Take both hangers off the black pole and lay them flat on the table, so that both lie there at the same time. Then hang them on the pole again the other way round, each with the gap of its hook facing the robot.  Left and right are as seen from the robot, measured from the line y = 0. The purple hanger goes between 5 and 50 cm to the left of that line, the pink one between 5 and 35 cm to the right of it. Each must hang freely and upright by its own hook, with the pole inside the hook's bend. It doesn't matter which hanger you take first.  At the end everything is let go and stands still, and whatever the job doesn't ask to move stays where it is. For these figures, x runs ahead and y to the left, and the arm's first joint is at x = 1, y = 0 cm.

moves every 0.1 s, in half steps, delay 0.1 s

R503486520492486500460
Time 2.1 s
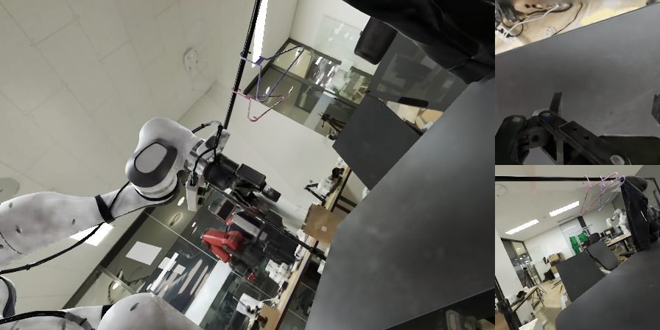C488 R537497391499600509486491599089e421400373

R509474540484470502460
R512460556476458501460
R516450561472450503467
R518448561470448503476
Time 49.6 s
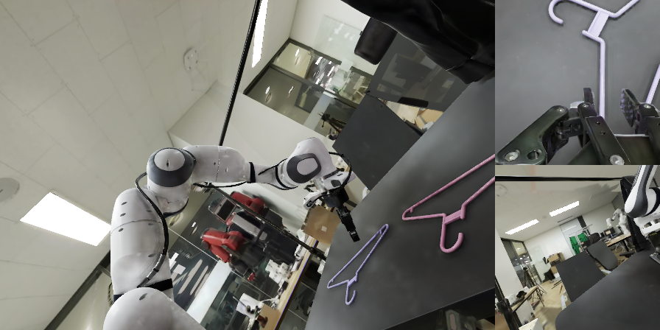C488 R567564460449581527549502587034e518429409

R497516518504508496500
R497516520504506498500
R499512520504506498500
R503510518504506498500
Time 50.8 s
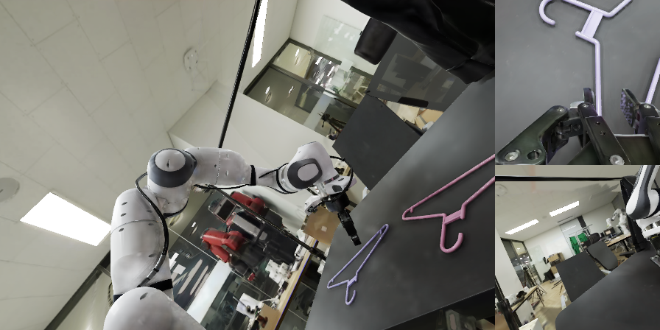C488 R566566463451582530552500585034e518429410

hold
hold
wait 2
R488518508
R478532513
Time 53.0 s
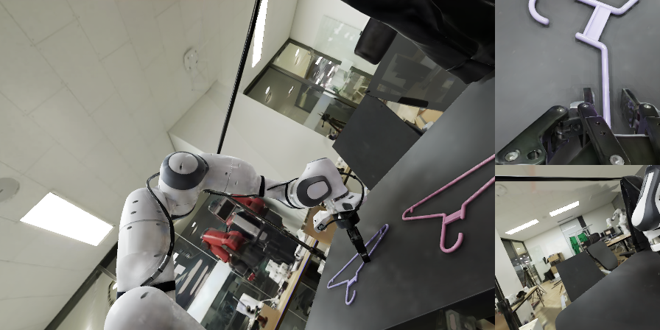C488 R559579467451582531552499585034e520434413

R498504502
R498508502
R498508500498500500466
R498508500498500500466
R498508500498500500469
R498510498498500500479
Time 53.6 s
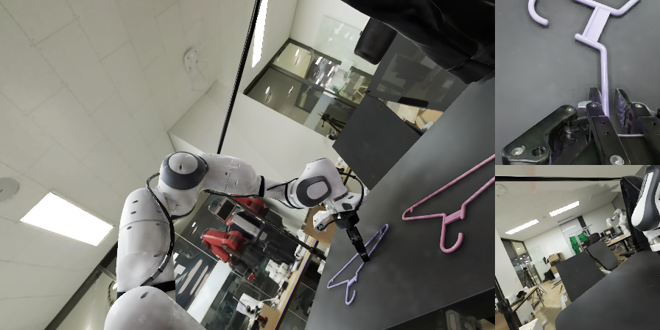C488 R559579467451582531552499585017e520434413

R498510498498500500489
R498510496498500500494
R498510496498500500495
R498510496498500500494
R498510496
R498510496
R498510496
R498510496
R498482498
R500452498
R508422504500506508495
R516390508504512514495
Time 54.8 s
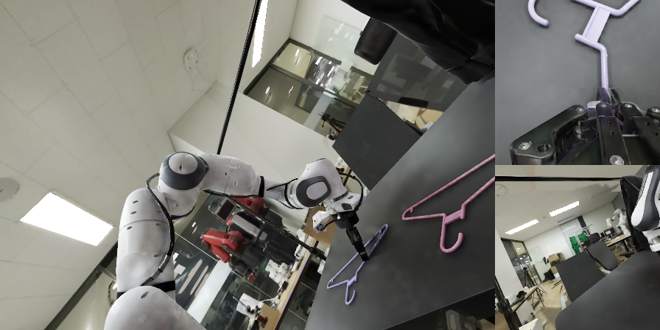C488 R559578467451582531552499585006e520434413

R530364515505522526495
R543350521509530536495
R551348526511534542495
R557352526513536544495
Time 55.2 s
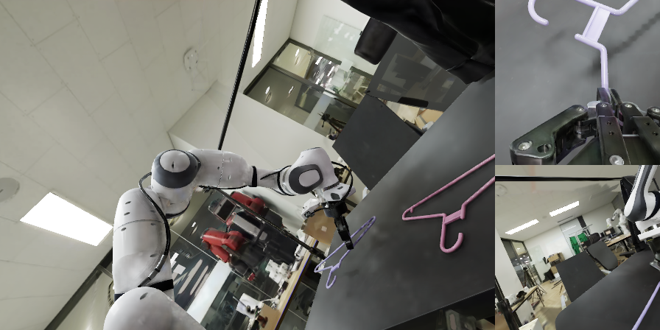C488 R562563471446575538560503580006e518431410

R557356528513536546495
R557360532513536548495
R557364536513534548495
R557366538513534548495
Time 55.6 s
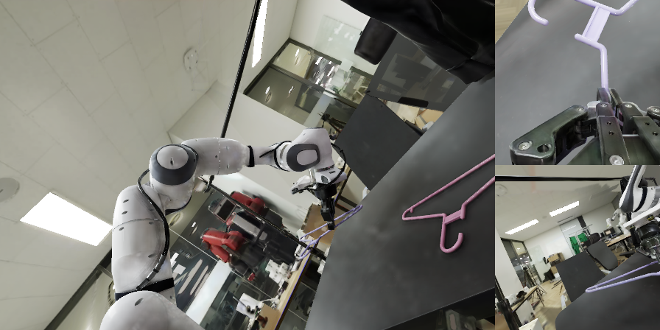C488 R570544476441560553573511568006e520431405

R559366538513534548495
R559364536513532548495
R559362534512532550495
R559360530512532550495
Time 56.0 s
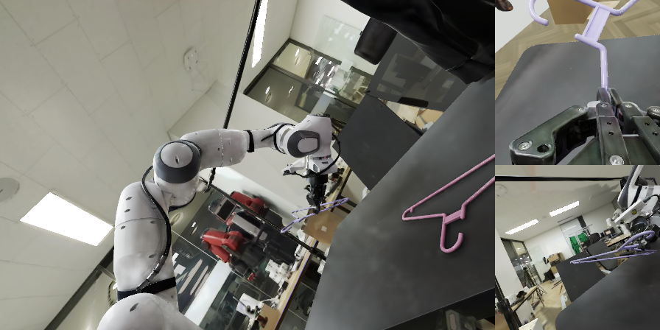C488 R578527482441544568580524554006e523433402

R559360528513532548495
R557358526515532548495
R557358526515530548495
R555356526515530548495
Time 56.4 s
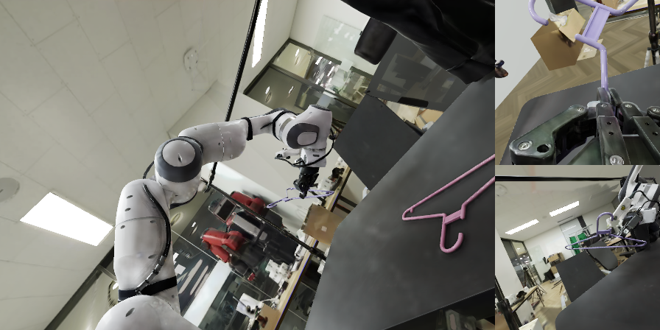C488 R587510489447526581583539541006e524434398

R553354524515530548495
R551352524513530548495
R549352521513530546495
R549352521511530546495
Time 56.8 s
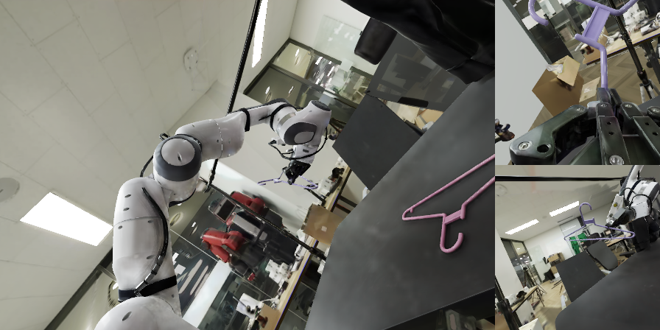C488 R596493495458508591578554531006e524433396

R547354521509532546495
R543356521509532546495
R539358521509532546495
R537360519509532546494
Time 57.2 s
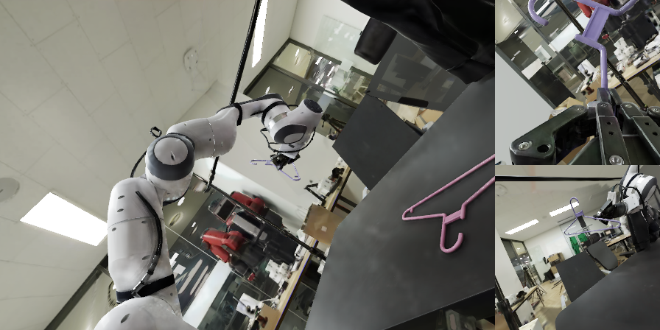C488 R606475500474494596569568523006e522429396

R535360519509532546494
R536362517509532546494
R536362517509532546494
R534362517509532544494
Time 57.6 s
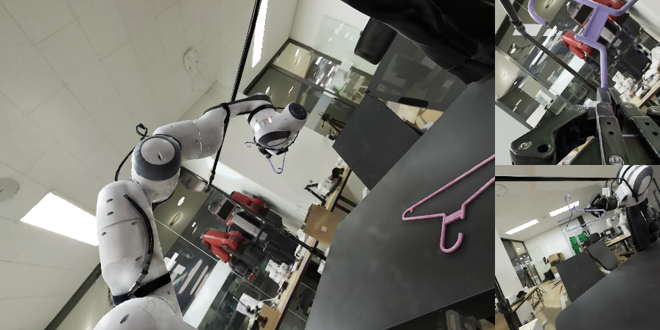C488 R614457506495484598556581517006e516422396

R530362517509528542494
R526362517507526538494
R518356513505520530494
R512350508503514524494
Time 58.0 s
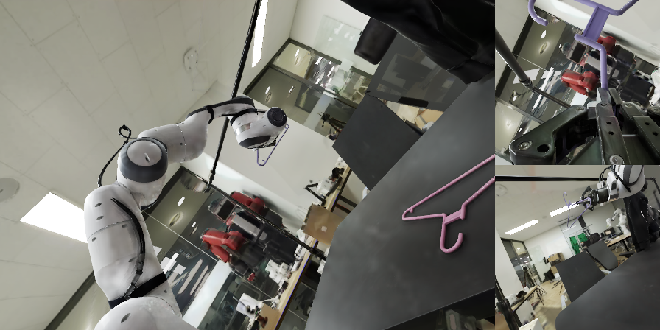C488 R622440510514479597541590513006e510416398

R508352500504508514494
R506356496502504508494
R504380494
R502402494
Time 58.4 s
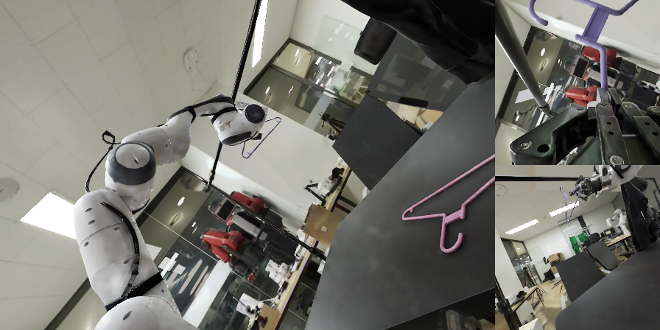C488 R623422511521479596535593513006e505412399

R498434496
R496458498
R494472498
R494476498
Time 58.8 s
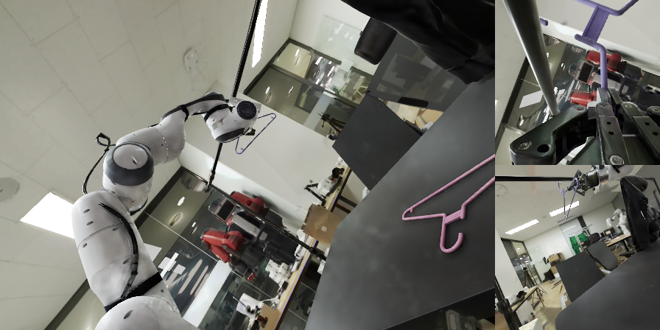C488 R624415511522478595534593514006e504411399

R494476498
R494476496
R494476496
R494482496
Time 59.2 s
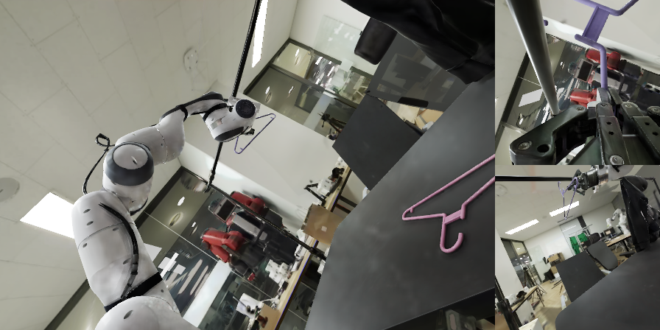C488 R624413511521479595534593513006e504411399

R496490496
R498498496
hold
R500504498
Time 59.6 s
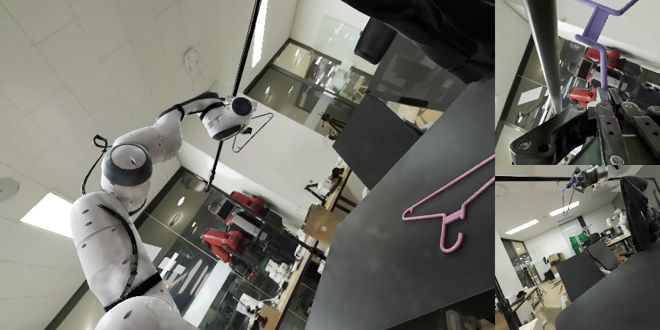C488 R624411511521480596534593512006e503410399

R500504498
R498504500
R498504500
R498504500
R498504500
hold
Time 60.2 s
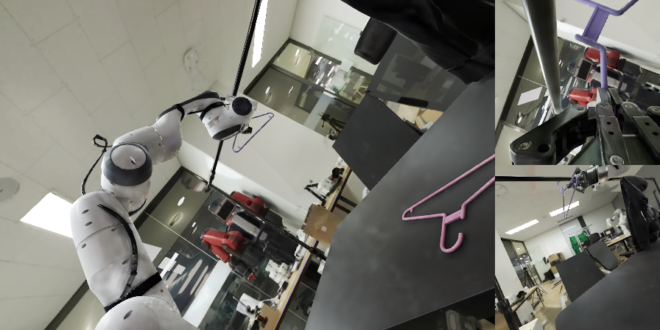C488 R624411511521480596534593512006e504410399

hold
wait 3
R490496498
R484494494500498498494
R466494485
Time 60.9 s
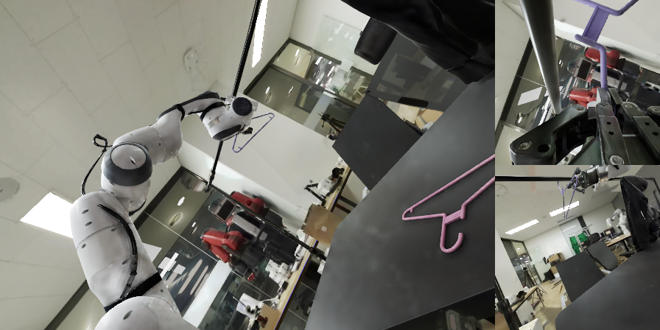C488 R624412511521480596534593512006e503410398

R451494479
R439494472
R433494470
R447494474
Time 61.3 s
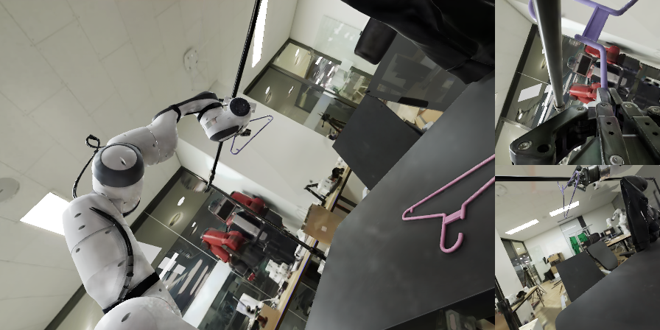C488 R619412509519481596533594512006e500407397

R457506479
R466516483
R476516485
R484516488
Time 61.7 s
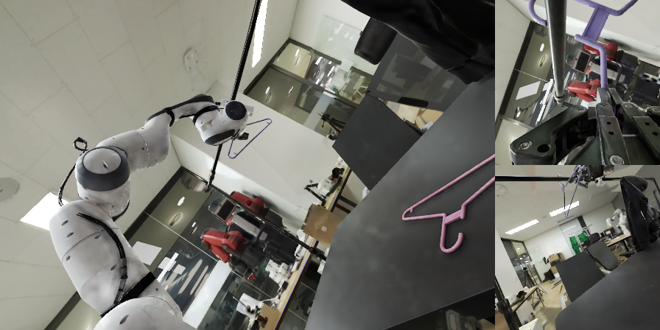C488 R613414507519482597533594511006e494404396

R490518490
R496516492
R498514492
R500508492506502498494
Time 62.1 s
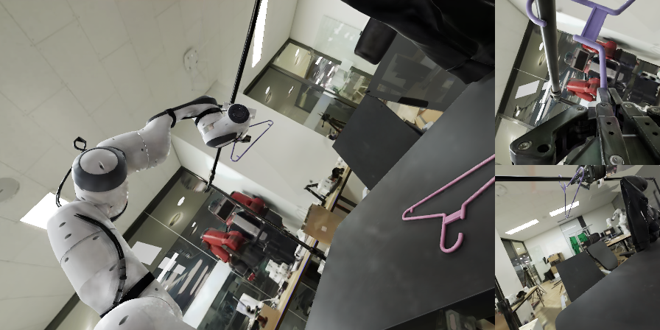C488 R611418506519483597533594510006e493403395

R500508494506502496494
R502504494506502496494
R504502494506504498494
R504498494506504498494
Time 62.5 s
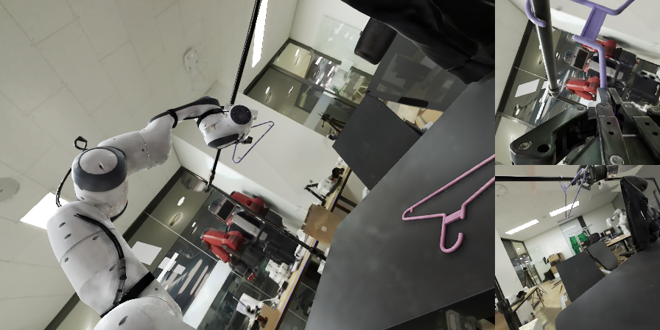C488 R610420506518482597533594511006e493403395

R504498494506504498494
R504498494504504498494
R504498494504504498494
R504498496
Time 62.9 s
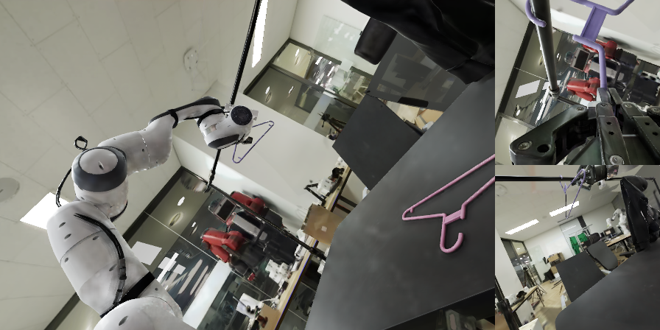C488 R611420506519482597534593511006e493403395

R504496496
R502496498
R502496498
R500496498
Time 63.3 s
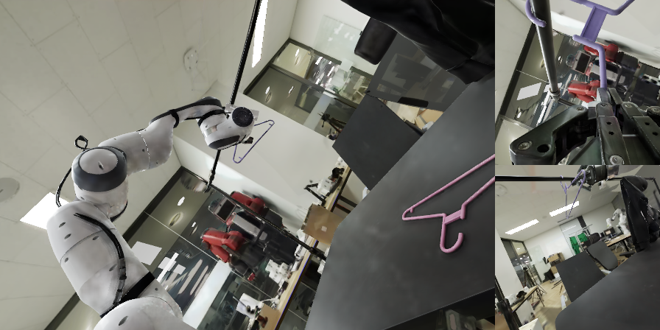C488 R611420506520480596534593512006e493403395

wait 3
R498496502
R498498502
hold
hold
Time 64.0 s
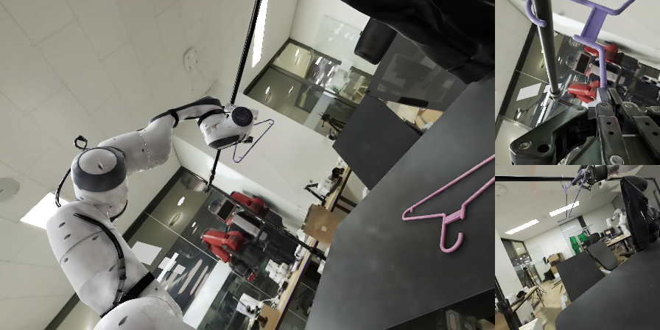C488 R611419505520480596535593512006e493403395

hold
hold
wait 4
R500500500500500500537
R500500500500500500536
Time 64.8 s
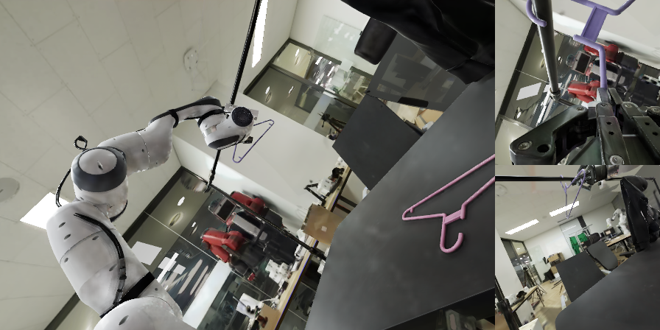C488 R611419505520480596535593512007e493403395

R500500500500500500534
R500500500500500500524
R500500500500500500515
R500500500500500500506
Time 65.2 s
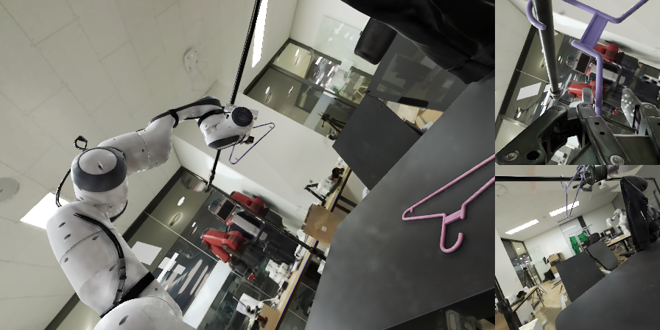C488 R611419505520480596535593512039e493403395

hold
hold
hold
hold
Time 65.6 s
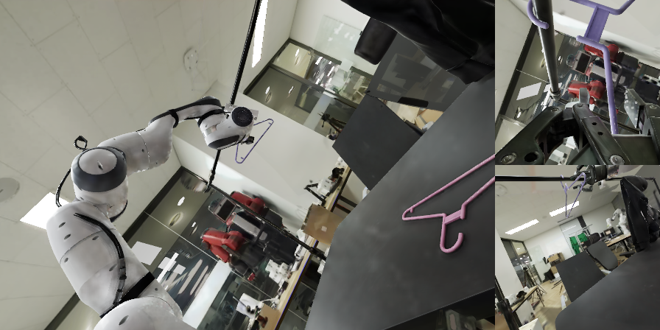C488 R611419505520480596535593512042e493403395

hold
hold
hold
R498502488
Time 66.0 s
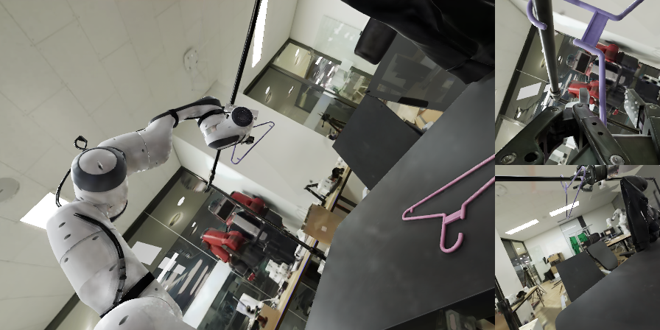C488 R611419505520480596535593512042e493403395

R495506474
R490512446
R484520423
R482520419
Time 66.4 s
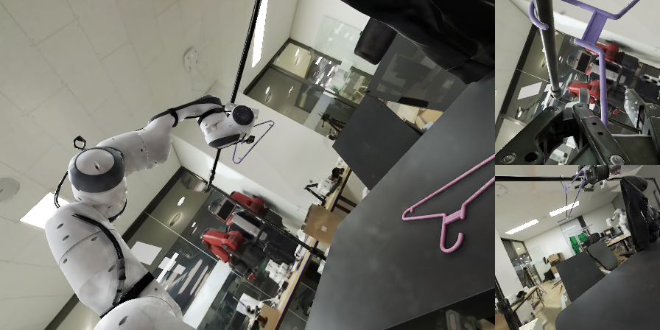C488 R611420502519480596535593512042e492402394

R481532415496496496492
R476542417494494492492
R476548425492490488495
R478562429488486484500
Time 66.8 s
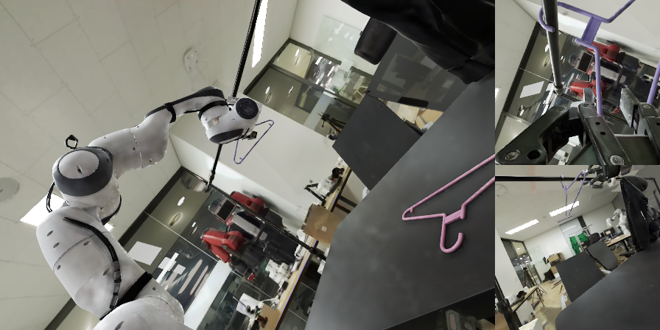C488 R610423489518479596536592513034e490401391

R480572433485484482500
R484578433485482480500
R491564454488484484500
R495568454488484484500
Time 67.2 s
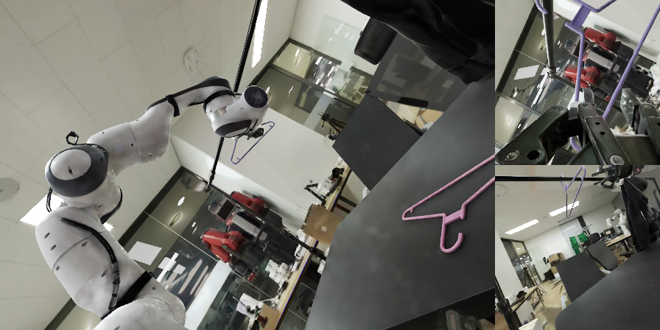C488 R607431478511482598544589511035e491401388

R495572454487482482500
R496578446485480478500
R501562454489482482500
R505564452489482482500
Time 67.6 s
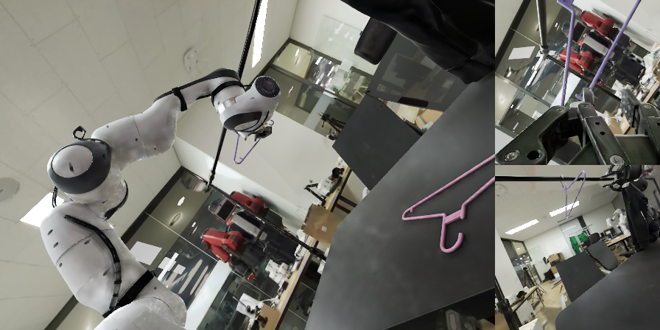C488 R605441470504487599550586510035e494403385

R506568450487480480500
R506576442485478478500
R507562452489482482500
R510564448489482482500
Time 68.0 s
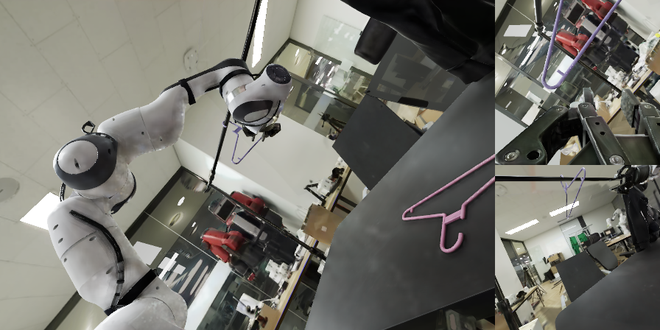C488 R605449462496492600558581509035e499406383

R508570446489480480500
R506578440487478476500
R508564450489480482500
R508566446489480482500
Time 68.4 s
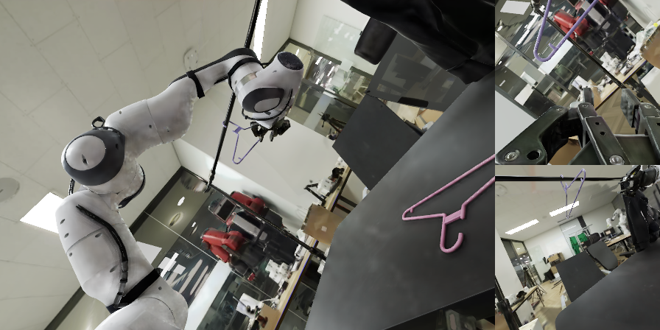C488 R604458454489497599565576510035e504410380

R508570444487480480500
R506578436487478478500
R508566446489482482500
R508568444489480482500
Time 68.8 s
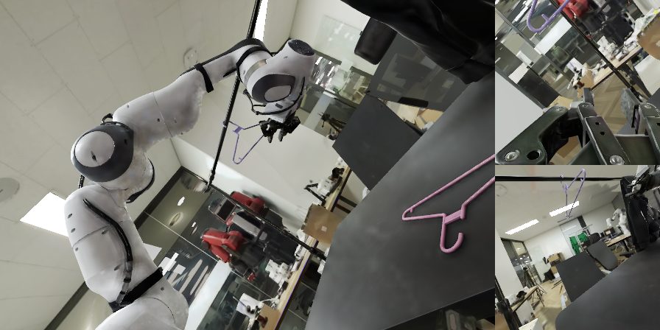C488 R604466446482504598571570511035e509414378

R506572440487480480500
R506580432485478478500
R508566444489482482500
R508568440489480482500
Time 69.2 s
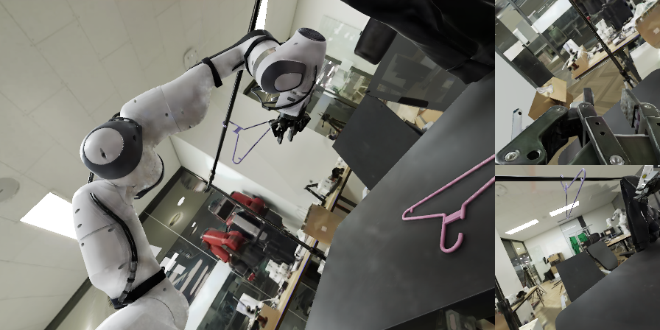C488 R604475438476511596576563512035e513418375

R506574436489478480500
R504582428487478478500
R508568440488482484500
R508570438488482484500
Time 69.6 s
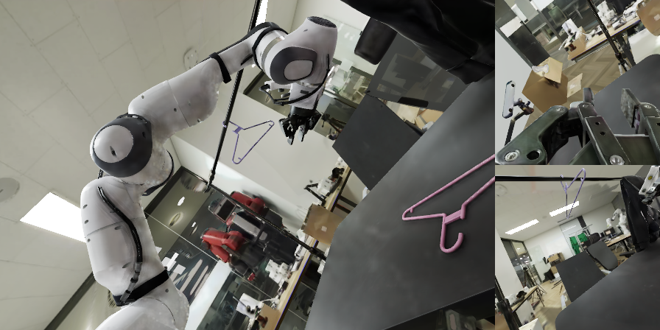C488 R603484430470518594581556515035e517423373

R506574434487480482500
R504580428485478478500
R506566440489480482500
R506568436489480482500
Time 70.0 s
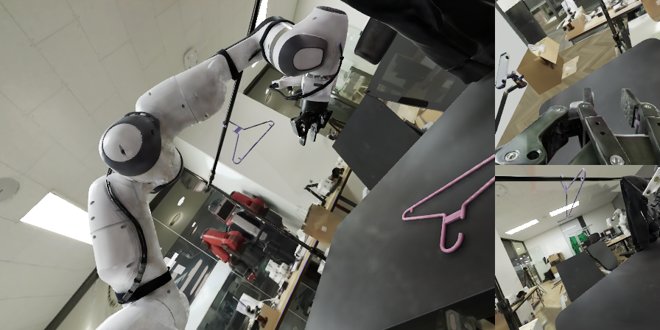C488 R603492422466525591585550518035e520427371

R506574432487480482500
R504582424485478478500
R504568436488482484500
R504570434489480482500
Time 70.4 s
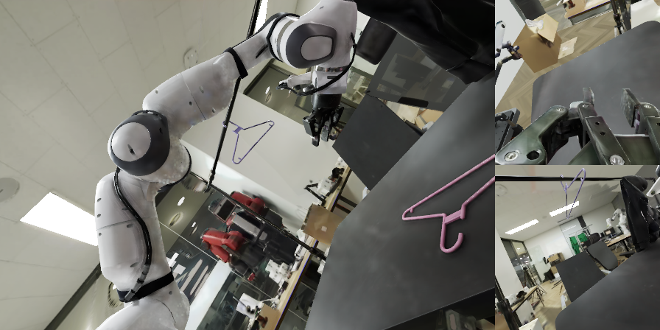C488 R603501414462533586588542522035e522431370

R504574430489480482500
R504582422487478480500
R506568436488482484500
R506570434489482482500
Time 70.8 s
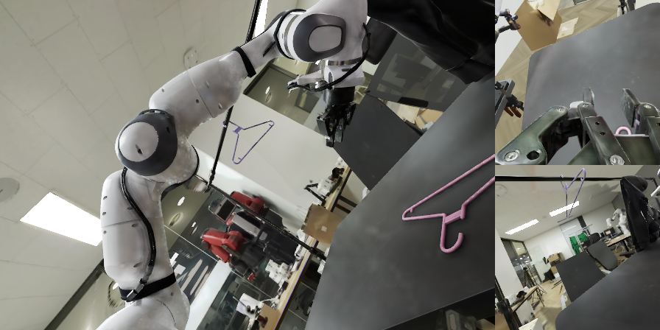C488 R602510405459541582590535527035e524435368

R506574430487482480500
R506582422485480478500
R510572434487484482500
R510574432487484482500
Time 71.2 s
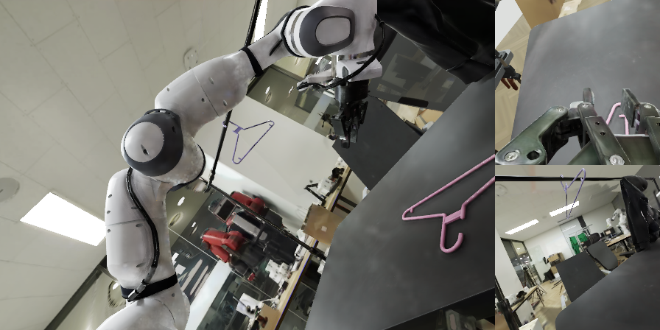C488 R601518397457548577590528532035e525438367

R512580430485482480500
R510588422483480475500
R512574434487484480500
R510576434487484480500
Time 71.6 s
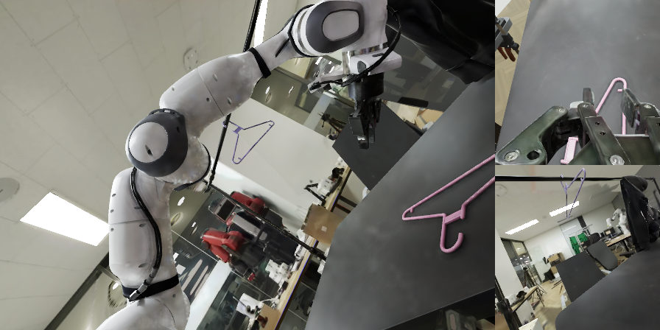C488 R601527388457555571590522538035e526441366

R510578428487484480500
R508586420485482478500
R508572434487484482500
R506574432487484482500
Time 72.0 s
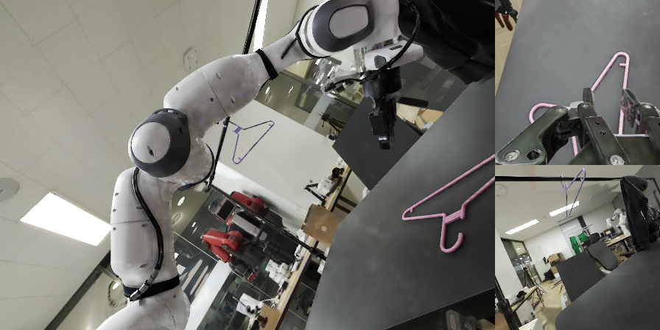C488 R601536380458563566589515543035e527442366

R506578430487482480500
R504586422485480478500
R502572436487484482500
R500574436487484482500
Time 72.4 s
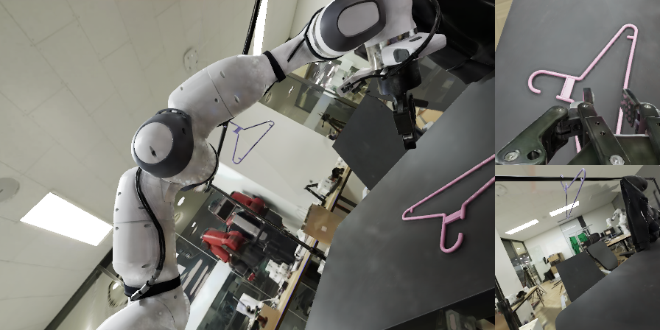C488 R602544371460570559587509548035e528444365

R500576432487482480500
R498580428487482480500
R496570438488484484500
R493568454490486486500
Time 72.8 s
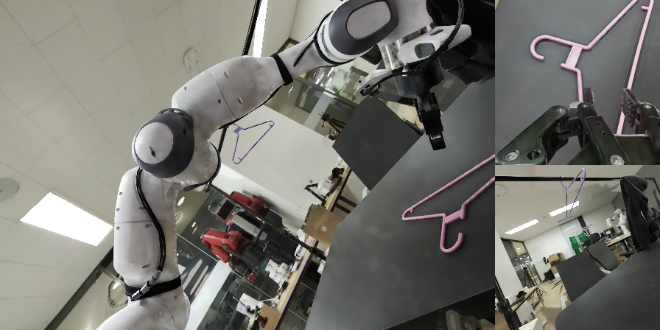C488 R602553363464576553584503554035e528445364

R491564466490488490500
R491558476492488492500
R491554480492490492500
R492546484492490494500
